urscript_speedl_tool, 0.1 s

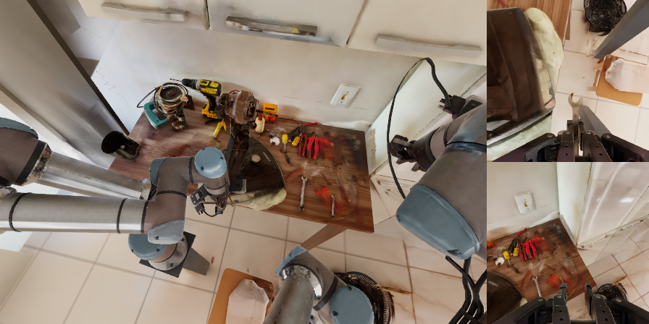R 384 414 247, 31 88 35, 79 -3 -62, 27. L -67 766 277, 3 100 1, -3 1 -100, 9. Camera 911, 1 86 51, 100 -1 0

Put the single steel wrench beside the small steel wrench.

speedl(in_tool([0.000, 0.000, 0.000, 0.00, 0.00, 0.00]), a=5) # right
rq_move(175) # right
speedl(in_tool([0.265, 0.079, 0.034, 0.03, 0.04, -1.10]), a=5) # left
rq_move(255) # left
